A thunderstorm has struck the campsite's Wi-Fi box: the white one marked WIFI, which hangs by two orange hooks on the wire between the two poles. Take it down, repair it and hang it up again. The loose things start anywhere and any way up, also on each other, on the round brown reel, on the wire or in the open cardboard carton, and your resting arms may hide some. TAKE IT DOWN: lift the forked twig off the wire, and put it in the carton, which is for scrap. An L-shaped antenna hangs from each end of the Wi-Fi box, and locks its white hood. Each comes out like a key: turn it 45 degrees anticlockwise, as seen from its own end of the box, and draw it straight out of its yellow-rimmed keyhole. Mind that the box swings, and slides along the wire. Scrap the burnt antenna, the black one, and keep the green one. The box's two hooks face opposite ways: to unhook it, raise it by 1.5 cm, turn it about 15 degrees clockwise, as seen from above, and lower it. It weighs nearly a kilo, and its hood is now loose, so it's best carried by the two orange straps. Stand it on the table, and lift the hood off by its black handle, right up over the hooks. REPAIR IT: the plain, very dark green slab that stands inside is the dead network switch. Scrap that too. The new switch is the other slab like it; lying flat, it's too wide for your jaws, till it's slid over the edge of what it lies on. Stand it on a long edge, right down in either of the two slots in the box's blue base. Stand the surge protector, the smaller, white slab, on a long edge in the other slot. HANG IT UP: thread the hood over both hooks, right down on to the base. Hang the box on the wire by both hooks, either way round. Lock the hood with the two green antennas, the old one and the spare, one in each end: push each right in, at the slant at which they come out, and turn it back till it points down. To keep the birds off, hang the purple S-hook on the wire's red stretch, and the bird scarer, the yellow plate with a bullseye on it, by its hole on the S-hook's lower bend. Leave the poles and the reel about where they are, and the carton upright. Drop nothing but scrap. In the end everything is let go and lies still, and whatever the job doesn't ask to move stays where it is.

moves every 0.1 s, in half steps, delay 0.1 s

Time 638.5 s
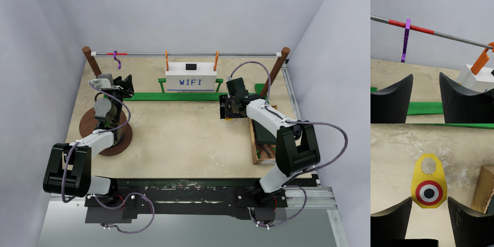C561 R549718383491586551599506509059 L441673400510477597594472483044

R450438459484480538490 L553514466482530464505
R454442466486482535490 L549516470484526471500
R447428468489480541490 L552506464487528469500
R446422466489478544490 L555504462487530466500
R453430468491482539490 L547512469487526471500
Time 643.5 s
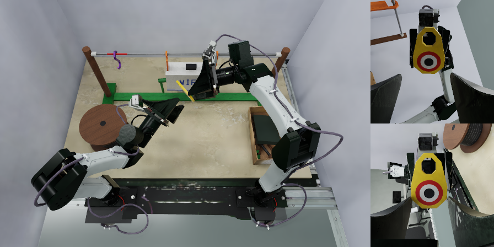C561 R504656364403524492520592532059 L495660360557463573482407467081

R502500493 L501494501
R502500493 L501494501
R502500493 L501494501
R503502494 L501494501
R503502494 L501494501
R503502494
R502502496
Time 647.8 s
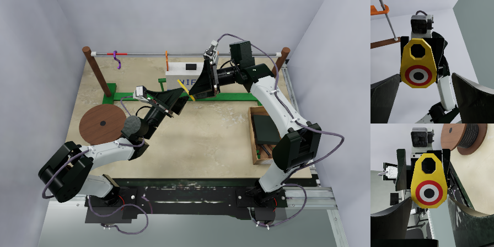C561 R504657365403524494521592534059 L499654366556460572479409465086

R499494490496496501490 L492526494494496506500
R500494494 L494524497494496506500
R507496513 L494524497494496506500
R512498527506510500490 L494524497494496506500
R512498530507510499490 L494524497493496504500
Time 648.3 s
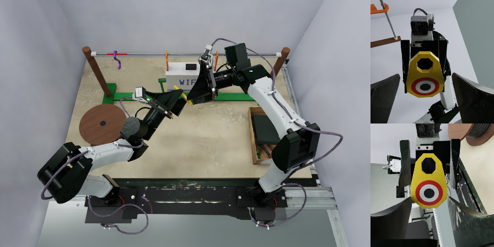C561 R502656360404523485517594530059 L499654365556460572479409465087

R512498533508510500490 L494524497493496504500
R512500533508512500490 L494524497493496504500
R510500534510512499490 L494524497494496506500
R510500534510512499490 L494524497494496506500
R512500536510512499490 L494520497496496504500
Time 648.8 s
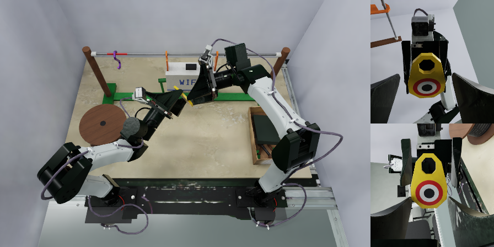C561 R502656359404522485517594529059 L498655365556461573480408466087

R512500536510512499490 L494516497496496504500
R512500536510512499490 L494514497497496503500
R512500536510512499490 L494514497
R510500534510512499490 L496514498
R512500536510512499490 L496514498
R509500533510512499490 L496514498
R509500533510512499490 L496514498
R508500531510512499490 L496514498
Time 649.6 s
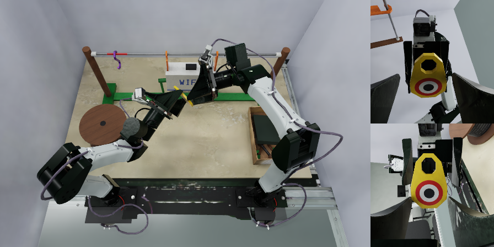C561 R502656359404522485517594529059 L498656365556461573480408466087

R509500533510512499490 L496512498
R509500533510512499490 L497506497
R509500533510512499490
R508500531510512499490
R508500531510512499490
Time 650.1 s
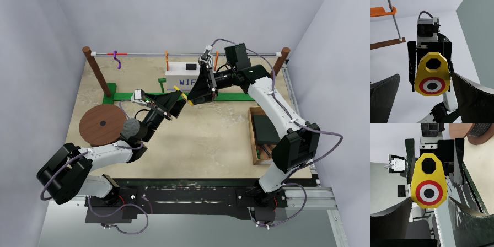C561 R502656360404522485517594530059 L497657365555462575481407467087

R508500528510510499490
R506502524509510497490
R506502524507510499490
R506502524507510499490
R506502524507510499490
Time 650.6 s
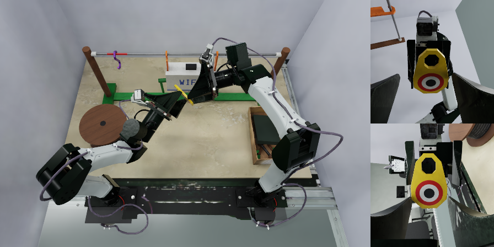C561 R503655360403522486516594531059 L497657365555462574482408466087

R505504523506508497490
R507504521506508497490
R507504521506508497490
R507504521506508497490
R507504521506508497490
R507504521506508497490
R507504521506508497490
R507504521506508497490
R505504520506508497490
R501504516506506497490
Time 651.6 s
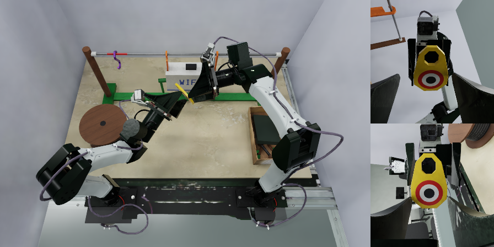C561 R504655362403522488517593531059 L498657365555462574482408466087

R498504510504504499490
R498504507
R498502507
R498502507
R498502507
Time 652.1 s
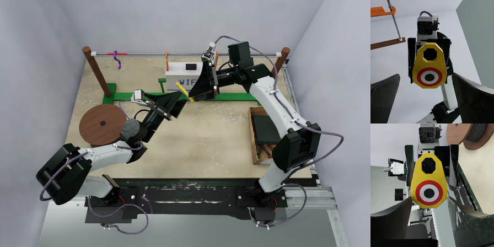C561 R504655362403522489518593532059 L498657365555462574482408466087

R498502507 L501500501
R497502506 L501498501
R497504506 L506496503
R498502504 L508492506497500500500
R498502504 L512488510
R500504503 L514484514497498500500
R500504503 L514474514
R500504503 L515470516
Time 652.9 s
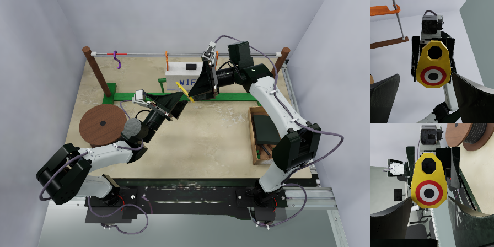C561 R504655363403522489518593532059 L499658366556465575484406469087

R500504503 L514474514
R500504503 L511478514501498499500
R500504503 L510484513
R499502501 L510488510
L508486509
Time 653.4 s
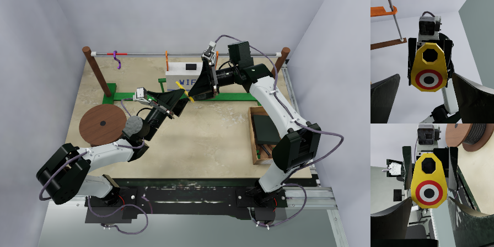C561 R503655363403522490518593533059 L500656366555465576483406469087

L508486509
L507484510
L507484510
L508484509
L508484509
L507484510
L507484510
L505484509
L507484510
L507484510
L505484509
L505484509
L505484509
L507484510
L505484509
L505486509
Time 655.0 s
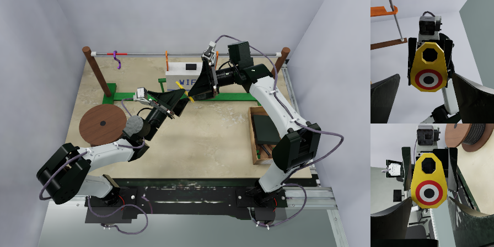C561 R503656363403523490518593533059 L500656367555465576483406469087

L504490507
L504490507
L504490507
L504490507
L503490506
L500494503
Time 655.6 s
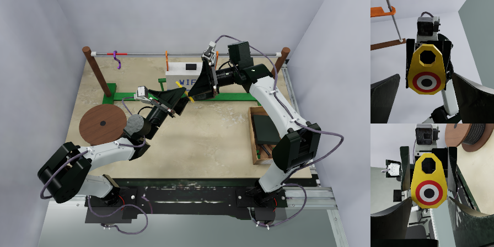C561 R503656363403523490518593533059 L501655367555464576483407468087

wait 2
L500496503
L500496503
L501494504
L501494507
L501494507
L503498509
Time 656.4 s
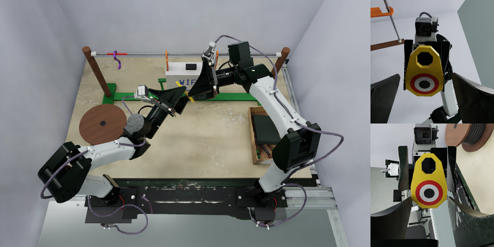C561 R503656363403523490518593533059 L501654368555464576483407468087

L503500506499498501460
L501502504499498501460
L500502503499498501460
L497496503501500499460
L497496503501500499460
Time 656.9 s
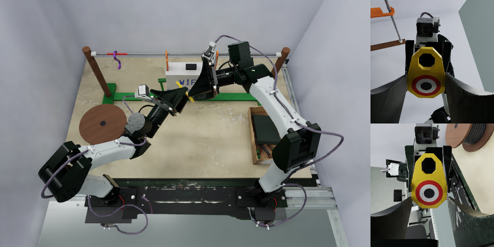C561 R503655363403522490518593533059 L501654368555465576484407468060

L499496501501500499460
L499496501
L499496501
L499496501
L499496501
L499496501
hold
L499496501
hold
L499496501
L499496501
L499496501
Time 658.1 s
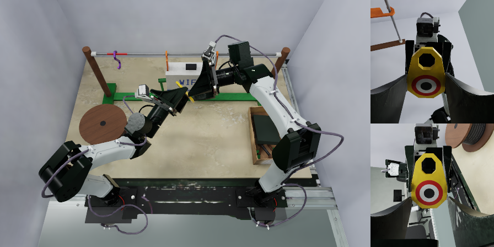C561 R504655363403522490518593533059 L502654368555465576483407468060

L499496501
hold
L497496500
L497496500
hold
L497496500
hold
L497496500
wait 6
R500502500499500499522
R500502500499500499522
R500502500499500499521
L502500496
L504502493
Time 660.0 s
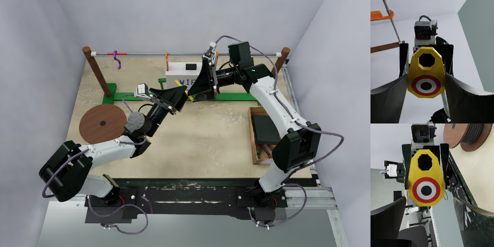C561 R504656364403524491520593531080 L501654369554464576483407468060

R500496500 L504502493
R500496500 L504502493
R508492500 L504502493
R517490500 L504502493
R540484504 L503502494
R562476507 L502502496
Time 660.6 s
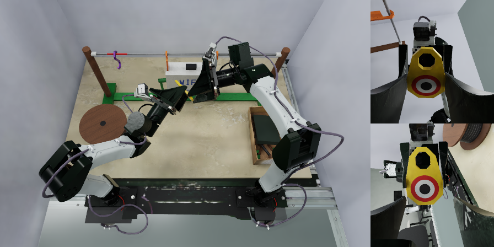C561 R505657363404525491522593531080 L501654369554464576483407468060

R576470507504496504500 L496504498498500504490
R579478502500492506500 L489508503498498510490
R561490494496490504500 L470514509498494521490
R544496488491490505500 L459524517496490534490
R522496482490490507500 L446540527493486548490
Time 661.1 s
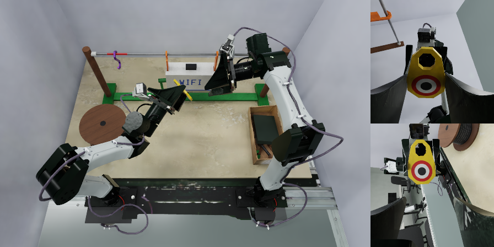C561 R519653367404527495524591535080 L497651369553464577487407466060

R509492483493490510500 L443554530492486558490
R502488490496492510500 L447566531489488563490
R499488496496494510500 L448570533487490568490
R499488501496496510500 L450568531487490568490
R497490503496496510500 L448566527487490568490
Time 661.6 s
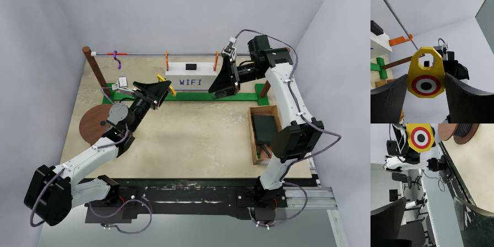C561 R521653364404528491524591534080 L483654375550480584518407468060

R496490504497498511500 L444566526487490565490
R497488506497498511500 L441564525487490565490
R497488506497498511500 L439562525487490565490
R497490503496498510500 L439560525487490565490
R497488503496498510500 L436556523489490563490
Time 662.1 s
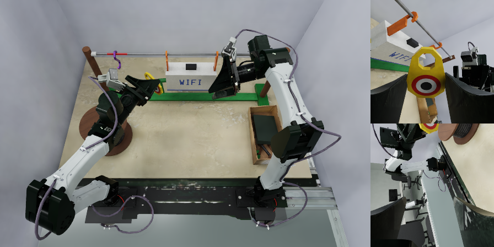C561 R521653364404528492524591535080 L470660381544500590551418475060

R497490503496498510500 L434556521489490561490
R497490503496498510500 L433554522489490561490
R497490503496498510500 L432554524489490561490
R497488503496498510500 L430552525489488561490
R497488503496498510500 L427556528487488562490
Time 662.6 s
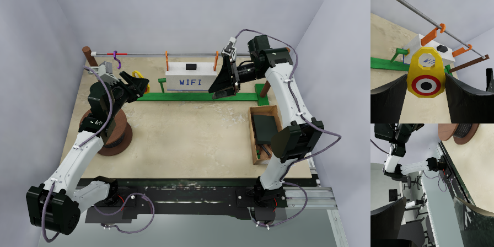C561 R521653364404528491523591535080 L458664385534514593576438482060

R497490503496498510500 L424558531487486562490
R498492504496498507500 L420556532487484562490
R498492504496498507500 L417552532489482561490
R498494504496498507500 L416548531489480561490
R498494504496498507500 L413544530490480559490
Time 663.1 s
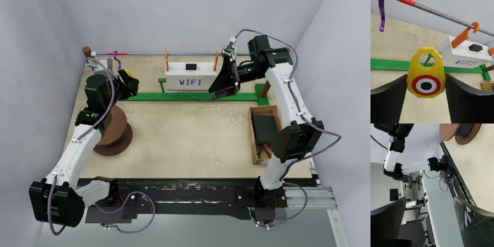C561 R521653364404527491522591534080 L445671391519526595593466490060

R498494504496498507500 L412542532490480559490
R498494504496498507500 L418540539490482554490
R498494504496498507500 L427540548492484549490
R498494504497498506500 L446536554492488535490
R500494503 L461528554495492524490
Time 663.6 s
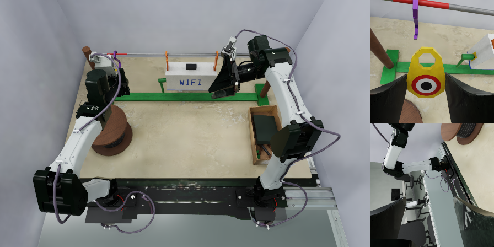C561 R520653365404525490520592533080 L433678397503533594600494499060

R500494500 L473516550500494514490
R500494497 L479504539504496510490
R500496497 L484502535504496507490
L485504531504496504490
L485506531503496503490
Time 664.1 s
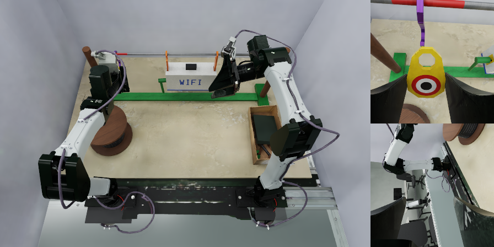C561 R520652365403524490519593532080 L432680403500534594600499500060

L485510528
L485508528
L487508527
L488508525
L488506520
